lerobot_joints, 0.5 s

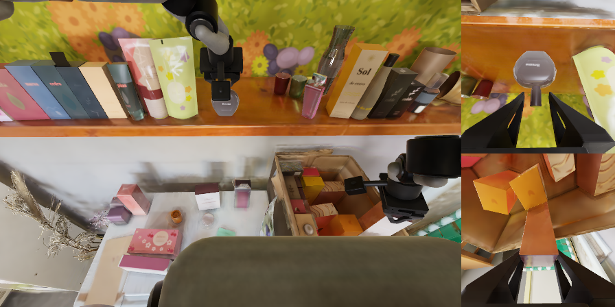R joints -94 78 -114 -125 11 61 -50, 264 -361 242, -15 -31 -94, 92 -38 -2, 47. L joints -102 40 -81 -88 -33 -37 -50, 555 79 452, 50 -1 -86, 0 100 -1, 43. Torso joints 705. Base. Camera 63 60 671, 69 0 -72, 0 -100 0
{"right_j1.pos": -94.4, "right_j2.pos": 78.0, "right_j3.pos": -113.8, "right_j4.pos": -124.6, "right_j5.pos": 10.7, "right_j6.pos": 60.6, "right_j7.pos": -50.3, "right_grip.pos": 52, "left_j1.pos": -102.1, "left_j2.pos": 40.0, "left_j3.pos": -80.7, "left_j4.pos": -88.4, "left_j5.pos": -32.5, "left_j6.pos": -37.1, "left_j7.pos": -50.2, "left_grip.pos": 47, "t1.pos": 704.8, "forward.pos": 0.0, "left.pos": 0.0, "turn_left.pos": 0.0}

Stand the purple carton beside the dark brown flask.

{"right_j1.pos": -107.2, "right_j2.pos": 85.0, "right_j3.pos": -114.1, "right_j4.pos": -129.9, "right_j5.pos": -2.1, "right_j6.pos": 59.0, "right_j7.pos": -71.9, "right_grip.pos": 45, "left_j1.pos": -103.7, "left_j2.pos": 40.5, "left_j3.pos": -80.8, "left_j4.pos": -89.7, "left_j5.pos": -30.0, "left_j6.pos": -37.4, "left_j7.pos": -51.5, "left_grip.pos": 47, "t1.pos": 704.8, "forward.pos": 0.0, "left.pos": 0.0, "turn_left.pos": 0.0}
